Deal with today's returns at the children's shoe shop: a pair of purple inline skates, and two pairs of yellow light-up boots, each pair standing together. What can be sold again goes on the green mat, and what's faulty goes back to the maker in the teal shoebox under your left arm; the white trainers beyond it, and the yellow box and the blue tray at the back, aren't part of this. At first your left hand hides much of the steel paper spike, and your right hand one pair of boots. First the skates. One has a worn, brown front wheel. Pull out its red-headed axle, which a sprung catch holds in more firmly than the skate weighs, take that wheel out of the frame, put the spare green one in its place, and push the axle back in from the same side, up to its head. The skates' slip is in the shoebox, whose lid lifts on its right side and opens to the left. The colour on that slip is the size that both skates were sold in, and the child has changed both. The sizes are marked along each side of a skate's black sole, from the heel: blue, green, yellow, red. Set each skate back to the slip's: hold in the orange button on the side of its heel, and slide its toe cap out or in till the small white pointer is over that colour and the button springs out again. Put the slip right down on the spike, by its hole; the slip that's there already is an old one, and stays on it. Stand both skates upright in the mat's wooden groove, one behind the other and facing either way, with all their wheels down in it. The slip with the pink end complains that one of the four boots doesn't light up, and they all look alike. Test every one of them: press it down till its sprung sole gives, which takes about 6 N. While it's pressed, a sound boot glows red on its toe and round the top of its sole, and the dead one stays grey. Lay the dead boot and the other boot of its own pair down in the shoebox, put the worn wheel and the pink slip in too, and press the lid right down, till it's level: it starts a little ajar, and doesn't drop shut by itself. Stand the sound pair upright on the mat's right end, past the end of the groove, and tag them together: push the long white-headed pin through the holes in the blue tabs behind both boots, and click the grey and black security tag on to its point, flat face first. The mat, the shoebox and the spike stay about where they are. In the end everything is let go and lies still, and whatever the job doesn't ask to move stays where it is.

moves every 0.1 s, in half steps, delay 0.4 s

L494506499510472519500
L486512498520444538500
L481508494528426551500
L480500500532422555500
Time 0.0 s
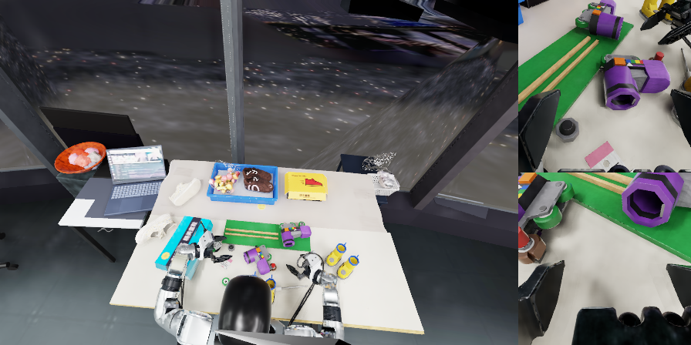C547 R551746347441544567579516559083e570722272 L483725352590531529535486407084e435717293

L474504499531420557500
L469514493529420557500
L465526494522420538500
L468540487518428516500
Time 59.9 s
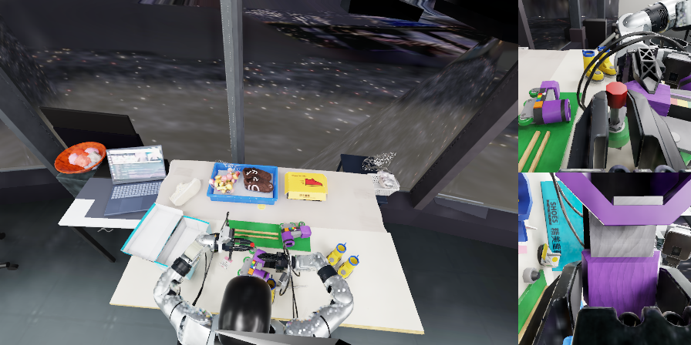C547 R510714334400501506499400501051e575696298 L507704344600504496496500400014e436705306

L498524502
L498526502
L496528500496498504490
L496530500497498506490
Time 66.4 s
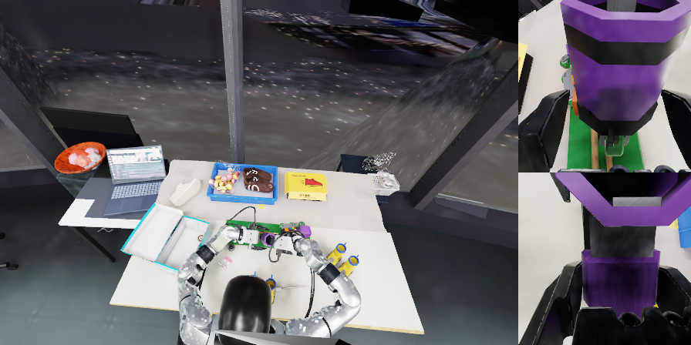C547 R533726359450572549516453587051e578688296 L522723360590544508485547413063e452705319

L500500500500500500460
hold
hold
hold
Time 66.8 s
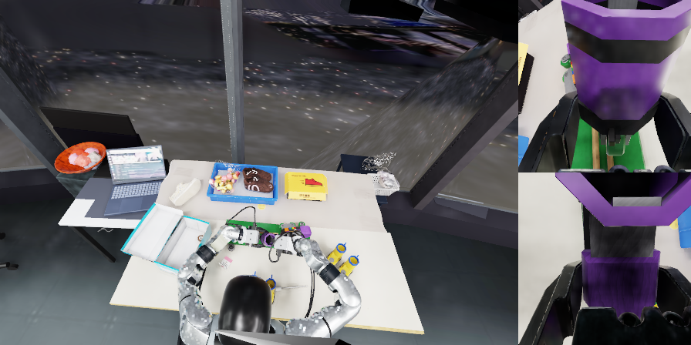C547 R533726359450572549516452586051e578688296 L522723360590544508485547413050e453705319

hold
R508502499
R516504500
R520506500
R520504500
R514502500
R506500499
hold
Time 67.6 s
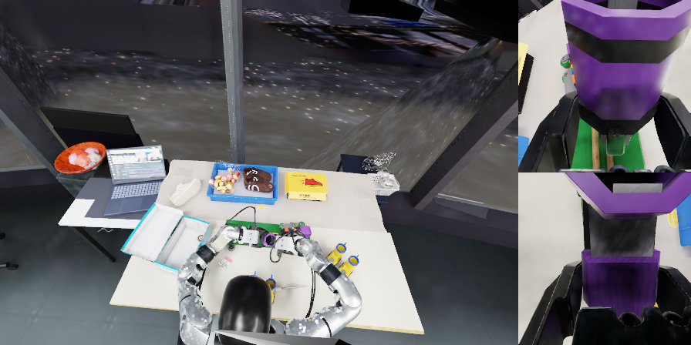C547 R535726359450571549517453586051e578688295 L522723360590544508485547413050e453705319

hold
hold
hold
L500500500500500500521
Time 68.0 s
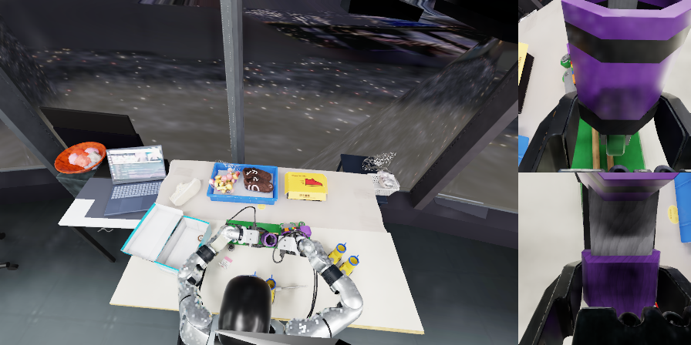C547 R537727359450571549516452586051e579688294 L522723360590544508485547413050e453705319

L500500500500500500521
L500500500500500500517
hold
hold
hold
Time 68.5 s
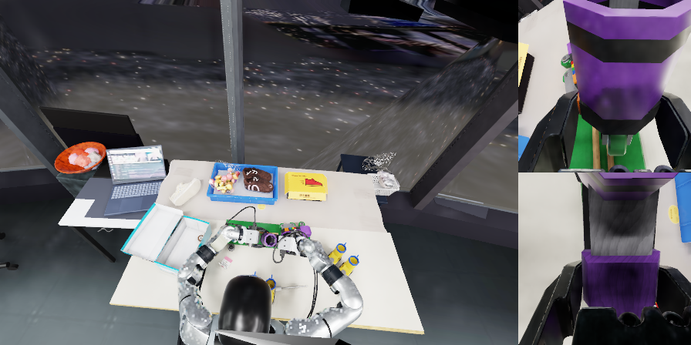C547 R537727358450572548516453587051e579688294 L522722360590544508485547413060e453705319

hold
hold
hold
L505478487505478493500
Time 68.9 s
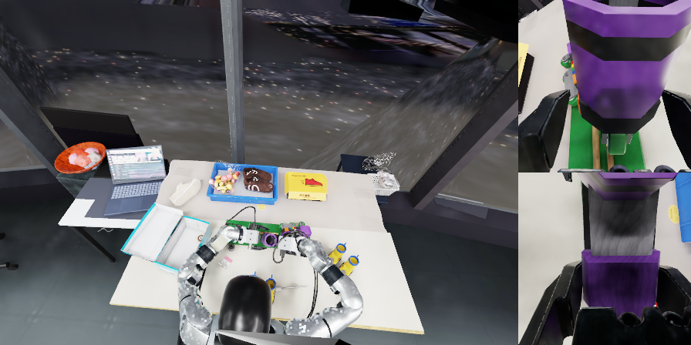C547 R537726359450572548516453587051e579688294 L522723360590544508485547413069e452705318

L509454473509456487500
L511448469511436477500
L515450472513428468500
L505466487514418460500
L500472496515412456500
L492486503511438471500
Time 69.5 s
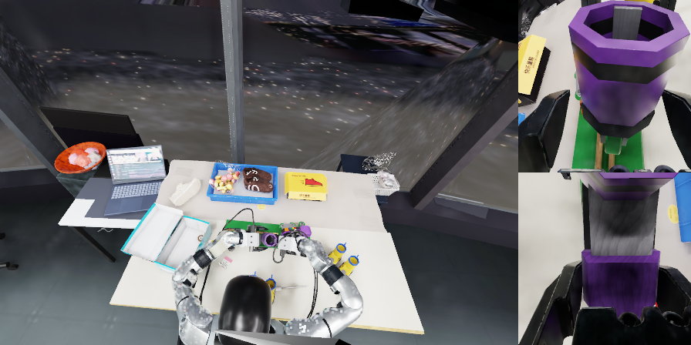C547 R537726359450571549516453587051e579688294 L523719358589539525502551414069e449707316

L487492506509468491500
L489502505504490502460
L498506498500498502460
L500506498500498502460
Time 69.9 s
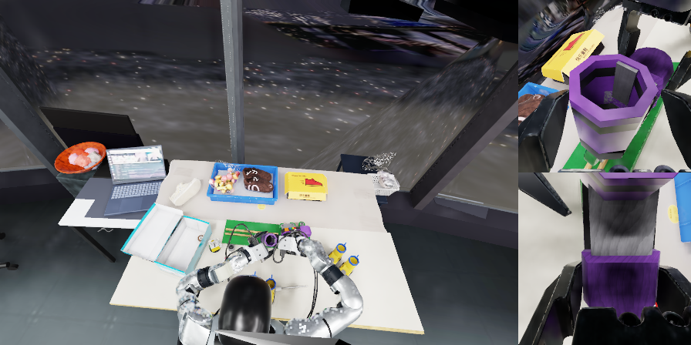C547 R537726359450571549516453587051e579688294 L526713355574516565551549429069e451716311

L498504498502498502460
L498504498502498502460
L498504500500500500460
hold
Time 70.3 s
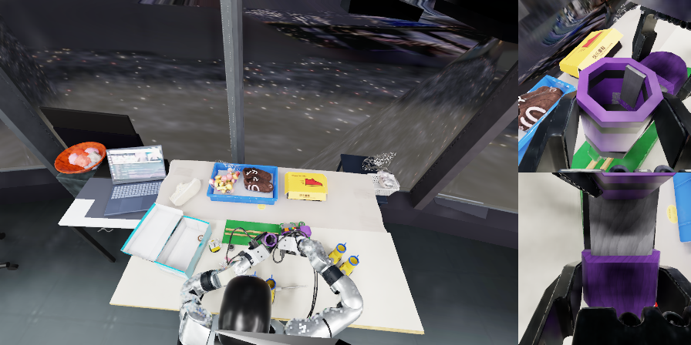C547 R537726359450571549517452586051e579688294 L524712356569513571558550435050e453719310

hold
R506502499
R512504501
R514504500
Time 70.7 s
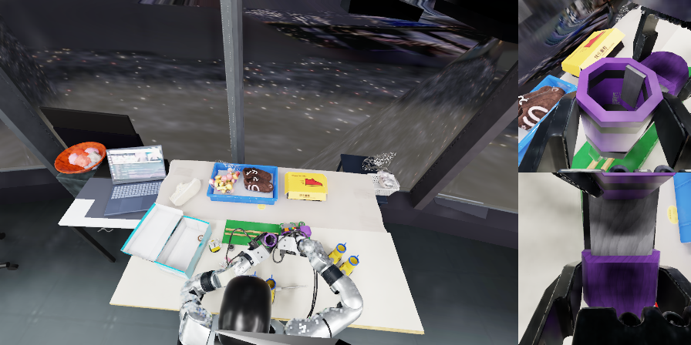C547 R537726359450571549516452586051e579688294 L524712356568512572558550436050e453719309

R516502500
R514502498
R514502498
R514502498
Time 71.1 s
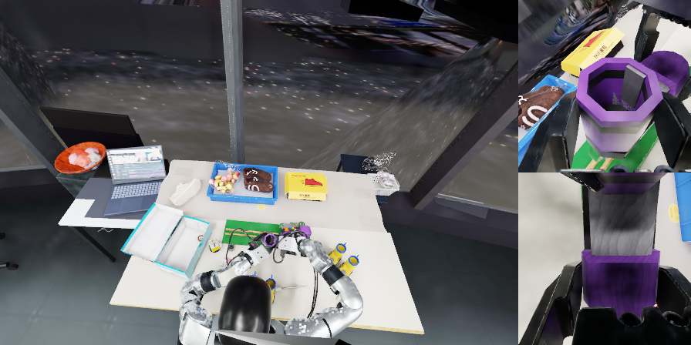C547 R537727359449571549517453587051e579688294 L524712356568512572558550436050e453719309

R514502498
R514502498
R514502498
R514502498
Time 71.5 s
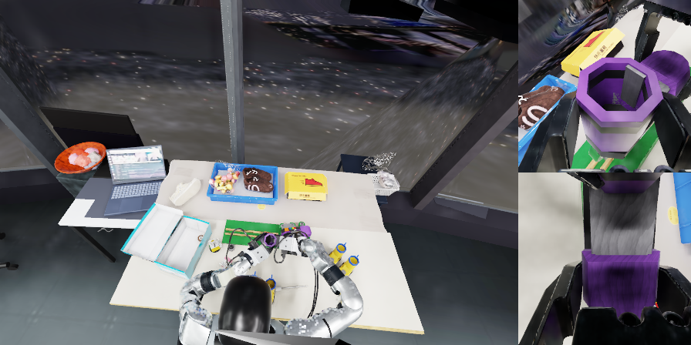C547 R537727359448571548516452586051e579688294 L524712356569512572558550436050e453719309

R514504498
R506502499
R498500500
R500500500500502498519
R500500500500502498520
R502498502500502498517
L506484497504500496490
L506482497504500496490
R500504498 L506486497
L504492498
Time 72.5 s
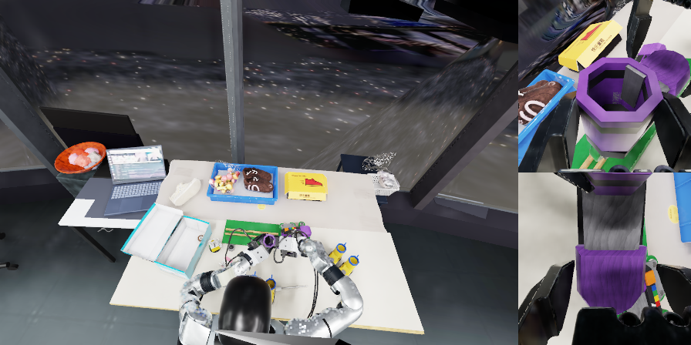C547 R537727359449571549516452586068e579688294 L523715356568516572557550435050e453719309

R514484484 L500496500
R529464473
R534472478497518494500
R523494491495534491500
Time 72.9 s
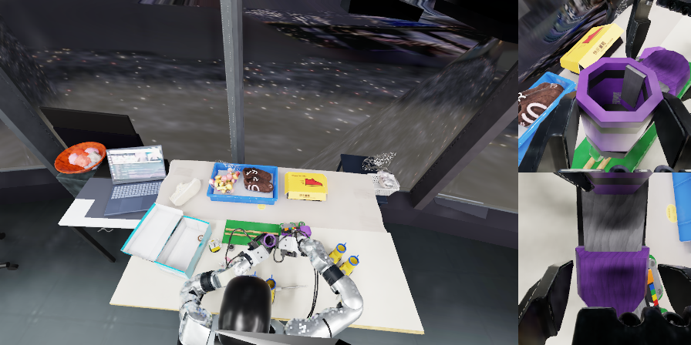C547 R537726359450571549517452586069e579687293 L524713356568514572558551436050e453719309

R522534514492560481500 L462506520487500493490
R527560527491580475500 L422514543473500489490
R527574525495582494500 L394520558464500484490
R536568514502580514500 L392514560462500482490
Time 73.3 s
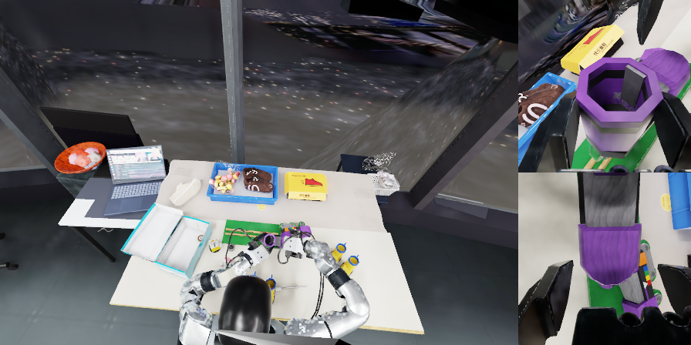C547 R543722356455573552519451585069e580685291 L524713356568514572558551436050e452719309

R529546507517568544500 L396512558464500480490
R515530508529560565500 L398514558466500482490
R509516511541556574500e499610418 L403520553468500481490
R496502517547552579500e480608416 L401524553468500483490
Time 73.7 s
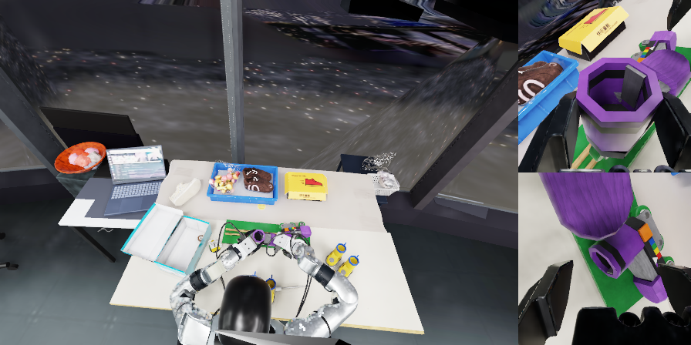C547 R544731360484576563550451572069e576691297 L511717362568522570560537429050e445717306

R502498518549552577500 L403526549468500485490
R514500519550556573500 L401524551468498485490
R512496515535536546500 L433512534479498490490
R507490509520516520500 L464506516489498493490
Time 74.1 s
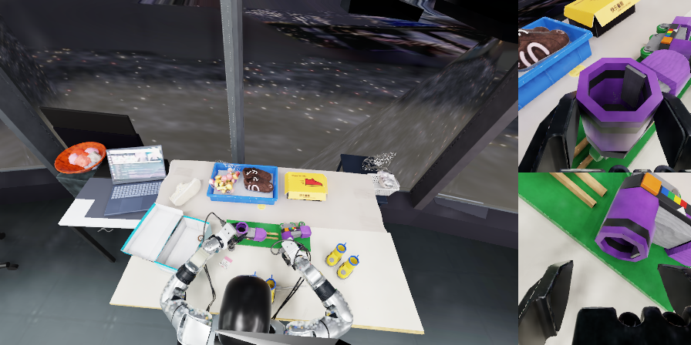C547 R547743359485563576586471541069e575709287 L494720372571529565563516424050e439713304

R502488504506502501500 L488500499
R496498498 L494494499
R494502497 L494494499
R492502497 L494494499
